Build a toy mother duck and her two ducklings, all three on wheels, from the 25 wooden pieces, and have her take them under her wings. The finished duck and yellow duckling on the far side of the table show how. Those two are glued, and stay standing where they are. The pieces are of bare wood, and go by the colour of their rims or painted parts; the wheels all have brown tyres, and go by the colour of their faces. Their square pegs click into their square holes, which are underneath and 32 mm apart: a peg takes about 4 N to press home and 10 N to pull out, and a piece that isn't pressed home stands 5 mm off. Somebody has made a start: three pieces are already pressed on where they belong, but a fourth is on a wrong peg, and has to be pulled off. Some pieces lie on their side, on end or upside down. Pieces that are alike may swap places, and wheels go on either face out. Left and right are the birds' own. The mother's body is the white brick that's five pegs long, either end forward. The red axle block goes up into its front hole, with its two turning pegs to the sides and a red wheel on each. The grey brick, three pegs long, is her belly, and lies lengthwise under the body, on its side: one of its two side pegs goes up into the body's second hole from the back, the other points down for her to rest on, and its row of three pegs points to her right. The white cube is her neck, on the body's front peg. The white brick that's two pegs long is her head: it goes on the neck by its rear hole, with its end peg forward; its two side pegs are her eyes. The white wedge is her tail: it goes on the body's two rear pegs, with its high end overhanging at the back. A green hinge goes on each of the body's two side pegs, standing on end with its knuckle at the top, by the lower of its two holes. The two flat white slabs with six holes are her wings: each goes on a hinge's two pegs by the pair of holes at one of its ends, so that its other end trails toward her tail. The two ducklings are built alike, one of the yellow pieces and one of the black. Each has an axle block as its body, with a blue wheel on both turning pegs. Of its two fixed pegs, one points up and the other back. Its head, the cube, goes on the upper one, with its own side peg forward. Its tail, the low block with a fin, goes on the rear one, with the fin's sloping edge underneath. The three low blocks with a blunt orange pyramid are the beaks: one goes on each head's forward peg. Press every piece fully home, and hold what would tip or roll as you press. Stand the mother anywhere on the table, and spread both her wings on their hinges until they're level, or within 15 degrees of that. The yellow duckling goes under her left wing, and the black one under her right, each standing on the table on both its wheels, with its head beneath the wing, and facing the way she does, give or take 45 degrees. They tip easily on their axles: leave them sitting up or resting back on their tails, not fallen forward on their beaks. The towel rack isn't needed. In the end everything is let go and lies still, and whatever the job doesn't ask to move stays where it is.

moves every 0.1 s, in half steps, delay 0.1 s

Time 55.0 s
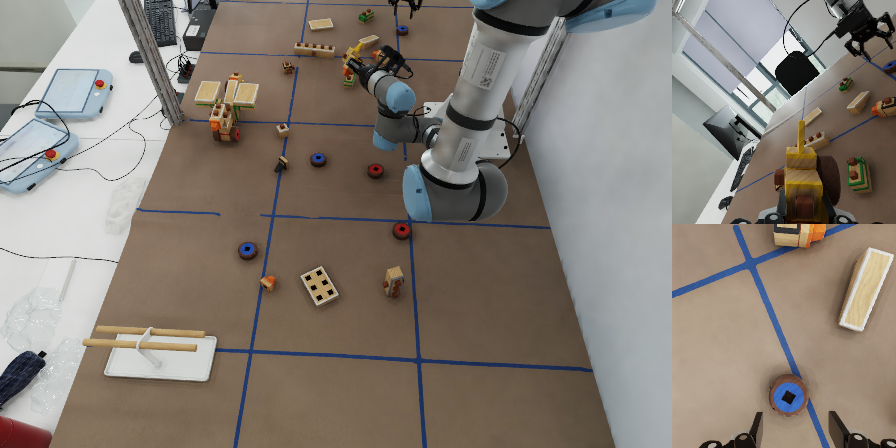C555 R567737675501600500409500541065 L511706551462526589572569510031

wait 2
R502508498500502500500
R506516496500504500500
R506534494500506500500
R506550494500506502500
R506560494
R504566496
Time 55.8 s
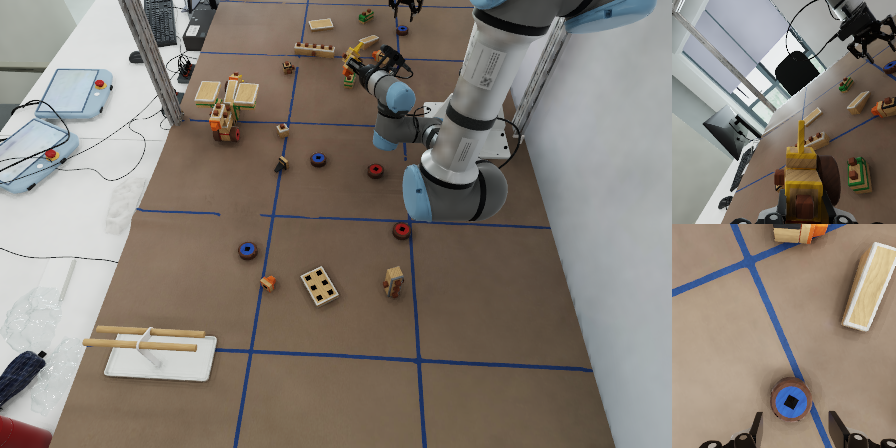C555 R568741675501600500410500543065 L511705551462526589572569510031

R502562498
R502556498
R500544498
R500536500
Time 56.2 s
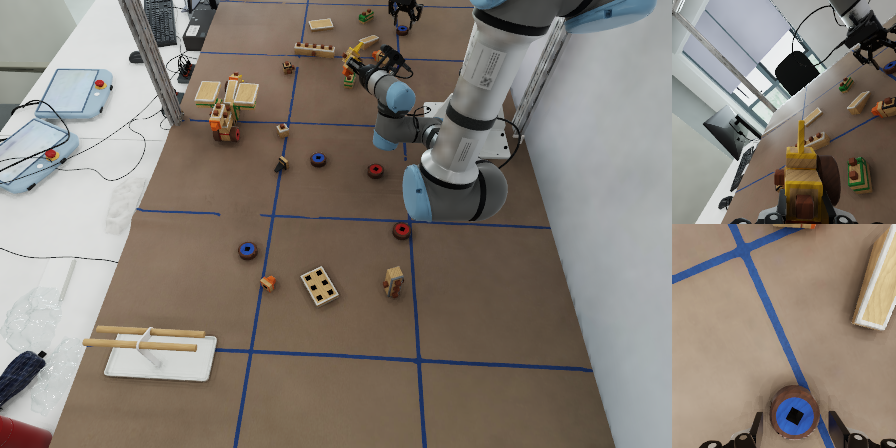C555 R568749674500600500410500544065 L511705551462526589572569510031

R500524500
R500516500
R500510500
R500506500
